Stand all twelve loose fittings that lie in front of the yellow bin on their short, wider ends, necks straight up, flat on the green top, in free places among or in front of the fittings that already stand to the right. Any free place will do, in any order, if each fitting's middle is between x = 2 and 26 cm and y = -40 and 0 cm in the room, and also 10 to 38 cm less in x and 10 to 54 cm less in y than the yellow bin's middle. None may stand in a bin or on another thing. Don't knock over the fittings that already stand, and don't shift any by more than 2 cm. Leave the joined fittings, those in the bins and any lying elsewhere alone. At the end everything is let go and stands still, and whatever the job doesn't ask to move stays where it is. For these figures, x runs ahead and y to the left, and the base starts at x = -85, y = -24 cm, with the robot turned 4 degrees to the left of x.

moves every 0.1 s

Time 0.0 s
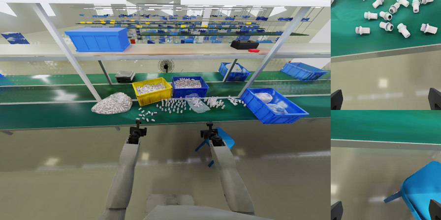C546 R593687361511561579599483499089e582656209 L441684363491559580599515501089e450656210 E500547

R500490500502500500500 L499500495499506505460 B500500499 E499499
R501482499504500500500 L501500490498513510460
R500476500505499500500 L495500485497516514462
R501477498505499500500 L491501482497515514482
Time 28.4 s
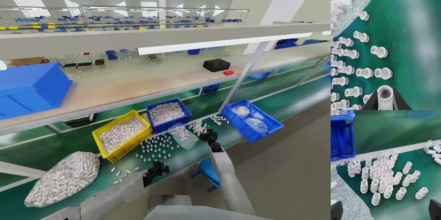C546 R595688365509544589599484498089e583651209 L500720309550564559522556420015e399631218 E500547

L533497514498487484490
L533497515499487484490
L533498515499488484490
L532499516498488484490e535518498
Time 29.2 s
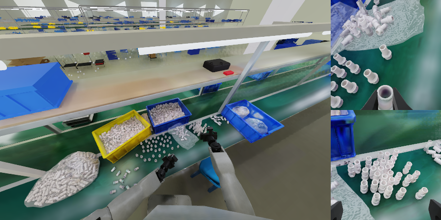C546 R595688365509544589599484498089e583651209 L521720324549543576569534436015e426646215 E500547

L522506516498488484490
L518506514499488484490
L512507512499487484490
L510509509498487484490
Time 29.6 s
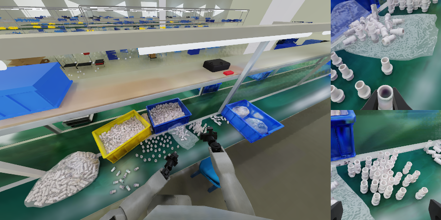C546 R595688365509544589599484498089e583651209 L526723330544533583585515449015e440650214 E500547

L508509504498487484490
L506508501499487485490
L505509499499493491504
L504509498499498497500
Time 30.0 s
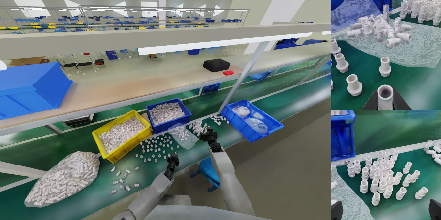C546 R595688365509544589599484498089e583651209 L528727331537528589592500462015e450651212 E500547

L501506501
L499505502501500500490
L500504503
L501504502501501500504
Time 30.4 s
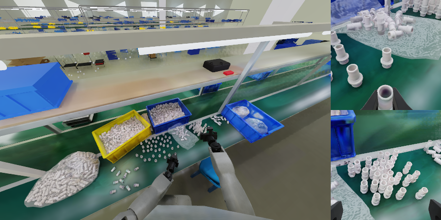C546 R595688365509544589599484498089e583651209 L527731330536529589592500462015e451652213 E500547

L503501502
L502498502500500500490
L502497502
L502496502501500499504
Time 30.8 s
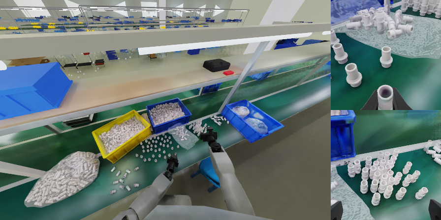C546 R595688365509544589599484498089e583651209 L527731331537529589592501462015e452652213 E500547

L502496501
L501497501
L501498501500500500490
L501498501
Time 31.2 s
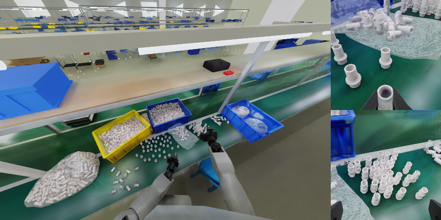C546 R595688365509544589599484498089e583651209 L527731331537528589592500462015e452652213 E500547

L500498501500500500504
L500498501
hold
L500498500500500500490
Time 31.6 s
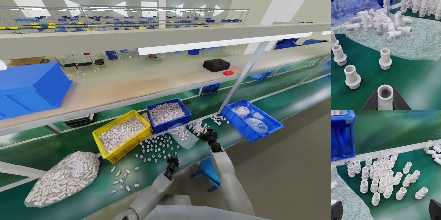C546 R595688365509544589599484498089e583651209 L528731331537528589592500462015e452652214 E500547

hold
L500501501500500500504
L499503503
L500505503
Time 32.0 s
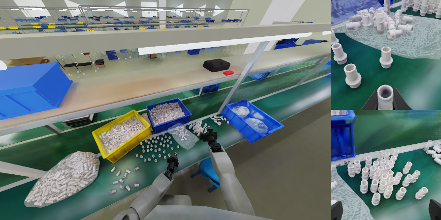C546 R595688365509544589599484498089e583651209 L527732331537528589592501462015e453652214 E500547

L501505501500500500490
L502506500
L501506500500500500504
L501504500
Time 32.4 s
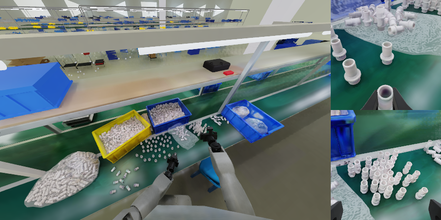C546 R595688365509544589599484498089e583651209 L527735332536529589593501462015e455652216 E500547

L501502500
L501502500500501499490
hold
L500500500500500500504
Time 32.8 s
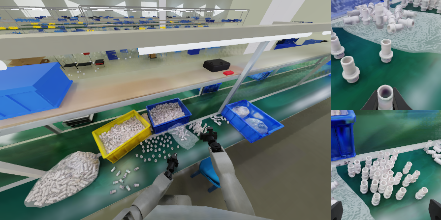C546 R595688365509544589599484498089e583651209 L527736332537528588592500461015e455652216 E500547

hold
hold
L500499500500500500490
L500499501500500500516
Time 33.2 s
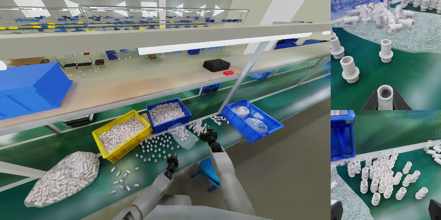C546 R595688365509544589599484498089e583651209 L527736332537528588592500461016e455652216 E500547

L500499501500500500517
L500498500500500500514
L501498500
L498493496
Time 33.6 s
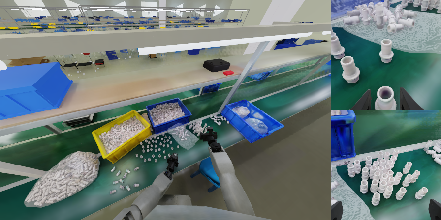C546 R595688365509544589599484498089e583651209 L528736332537528588592500461030e454652216 E500547

L495486492
L489480485499502503500
L478485478498504507500
L469488475497507511500
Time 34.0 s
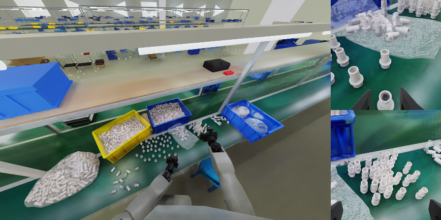C546 R595688365509544589599484498089e583651209 L525728327539531587590504458030e445651210 E500547

L467489475497510515500
L467489476497511516507
L466490478497511516507
L467492478497511515505
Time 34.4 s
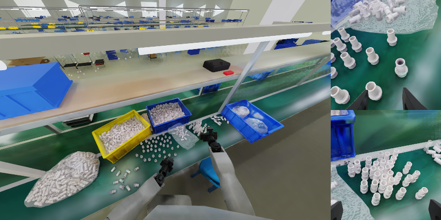C546 R595688365509544589599484498089e583651209 L513724319543543579581520445036e426646206 E500547

L466493478497511515500
L465496476496511516500
L466496476496512516500
L466496478497511516500
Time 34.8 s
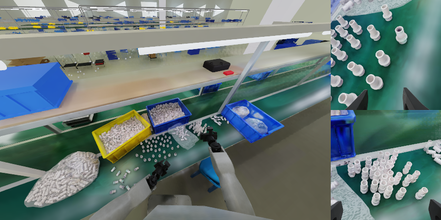C546 R595688365509544589599484498089e583651209 L502723310544557569565533432036e410638206 E500547

L465496480497511516500
L465496480496511516500
L465497480496511516500
L464496483497511515500
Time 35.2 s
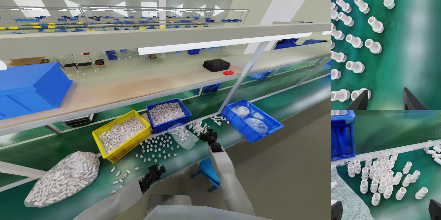C546 R595688365509544589599484498089e583651209 L490723301541570559546540421036e397629207 E500547

L465497482498511515500
L464498482497511516500
L465498481497511516500
L465498483497511515500
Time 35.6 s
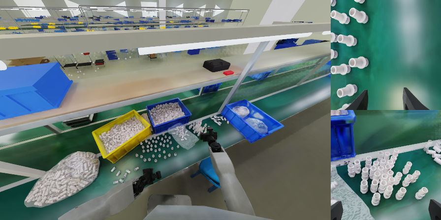C546 R595688365509544589599484498089e583651209 L478723292534580550523544413036e387621210 E500547

L465498484497511515500
L464499483497511516500
L465498484498511516500
L465499484497510516500
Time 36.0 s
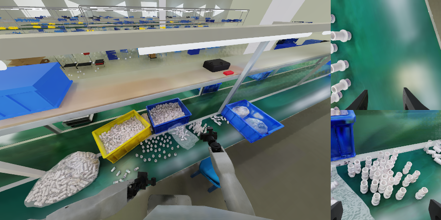C546 R595688365509544589599484498089e583651209 L465724284522588541500542409036e379613213 E500547

L465499484497510515500
L465500485497511515500
L465500485497511515500
L465501485498510516500
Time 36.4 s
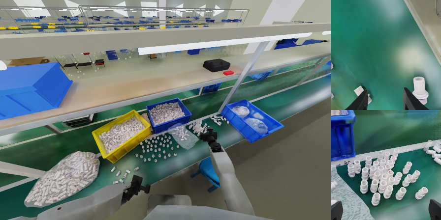C546 R595688365509544589599484498089e583651209 L452726276509594534477535409036e375606215 E500547

L466501486498510515500
L468502484497510515500
L468502485497510515500
L472502489498510515500
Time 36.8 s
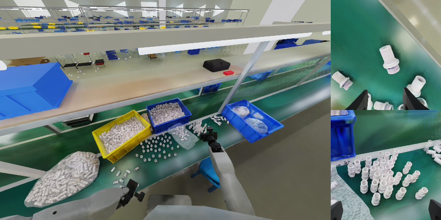C546 R595688365509544589599484498089e583651209 L441728269494595529457524413036e372603217 E500547

L475503491497511515500
L479503494497510515500
L482503497498510515500
L487502499498510515500
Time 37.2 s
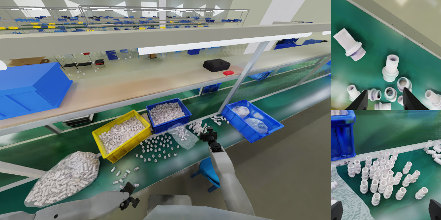C546 R595688365509544589599484498089e583651209 L431730264476594526440507420036e372603220 E500547

L493503499498511514500
L499505503499506508500e508510500
L501506505e506508495
L501507499
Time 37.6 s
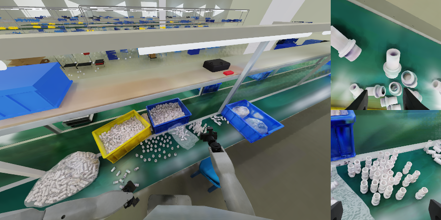C546 R595688365509544589599484498089e583651209 L430732267469591528435501424036e375607221 E500547

L499509490
L500508493
L500507498
L501504499
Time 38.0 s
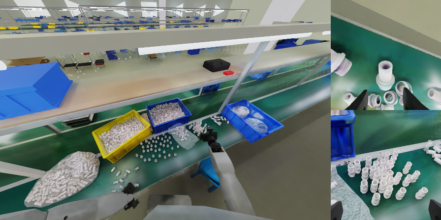C546 R595688365509544589599484498089e583651209 L430735265469591527434500424036e376608221 E500547

Le502501493
L500499498e501500493
L500500496
L500501493
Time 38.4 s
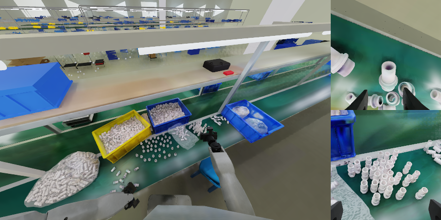C546 R595688365509544589599484498089e583651209 L430735266469591528434501425036e377609219 E500547

L499499497
hold
hold
hold
hold
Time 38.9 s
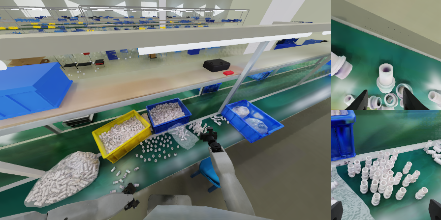C546 R595688365509544589599484498089e583651209 L430736265469591527434500425036e377609219 E500547

hold
L501503499
L501507498
L501510499
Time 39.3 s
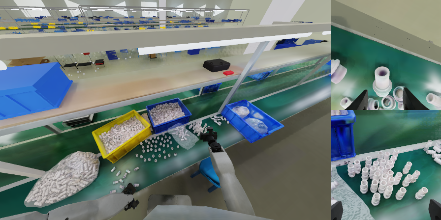C546 R595688365509544589599484498089e583651209 L429737264468591527435499424036e377610219 E500547

L503509500
L503508500
L502507500
L501507500e505505493
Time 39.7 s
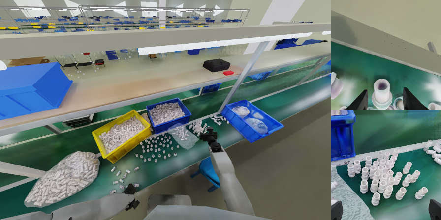C546 R595688365509544589599484498089e583651209 L430741264468591527435500424036e379612219 E500547

L501507500e505505492
L502504498
L503502495
L502500499
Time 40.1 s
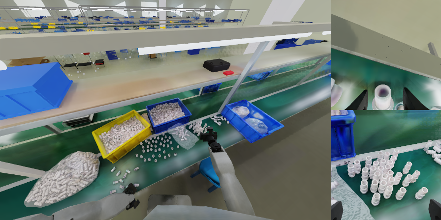C546 R595688365509544589599484498089e583651209 L430742264468591527435500424036e380613217 E500547

hold
L502499501
hold
hold
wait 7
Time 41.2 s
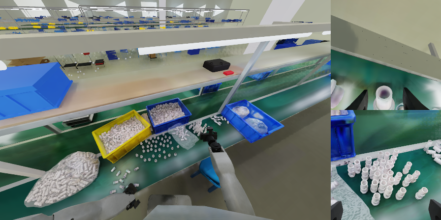C546 R595688365509544589599484498089e583651209 L430742264469591527435500424036e380613217 E500547

L500499500500501500464
L500499500501501500464
L499498500501500500478
L499498500500500500486
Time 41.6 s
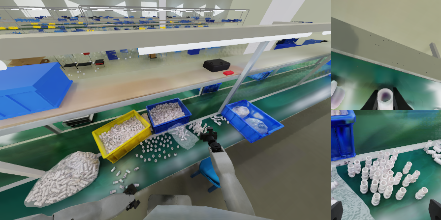C546 R595688365509544589599484498089e583651209 L430743264469591528434500425015e380613217 E500547

L499491499500500500486
L499483499500500500486
L507476504500497494490
L510473509500493489490e487482492
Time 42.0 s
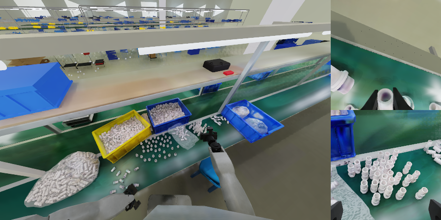C546 R595688365509544589599484498089e583651209 L433739263472592526435502424015e378611217 E500547

L518476515500492486490e491487493
L524481513500493487490
L530488507498493487490
L533489511499493486490
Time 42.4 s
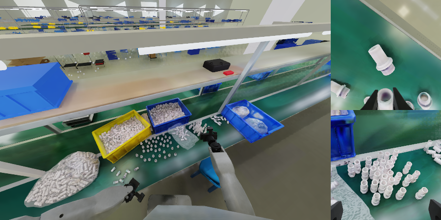C546 R595688365509544589599484498089e583651209 L442731271488597523447514416015e376608215 E500547

L534490515500493485490
L535490517500493485490
L535492515499492486490
L535493514499492486490
